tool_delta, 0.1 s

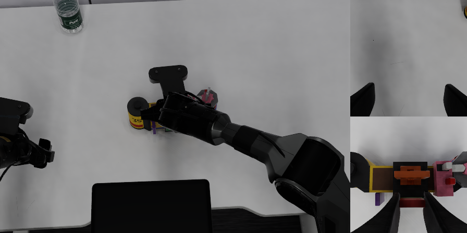R -2 1021 526, -5 87 49, 99 -1 11, 23. L -291 970 417, 11 88 46, 98 -1 -22, 68. Camera 1144, 0 89 45, 100 0 0

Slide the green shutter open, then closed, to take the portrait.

R493498514500500500488 L500500500500500500501
